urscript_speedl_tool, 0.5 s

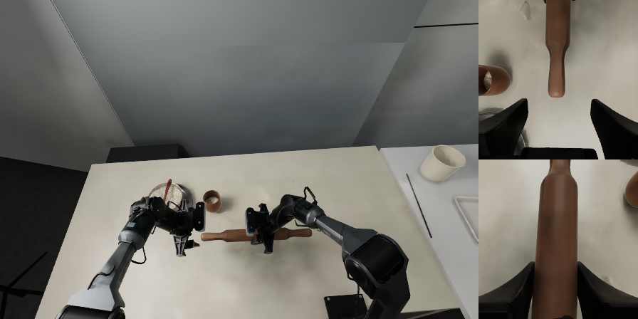R 33 827 337, -49 87 -3, -5 0 100, 41. L -152 755 318, 36 93 12, 4 12 -99, 70. Camera 914, -2 78 63, 100 2 0

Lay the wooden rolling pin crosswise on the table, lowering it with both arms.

speedl(in_tool([0.000, 0.000, 0.000, 0.00, 0.00, 0.00]), a=5) # right
rq_move(204) # right
speedl(in_tool([0.023, -0.004, 0.112, -0.13, 0.00, 0.01]), a=5) # left
rq_move(101) # left
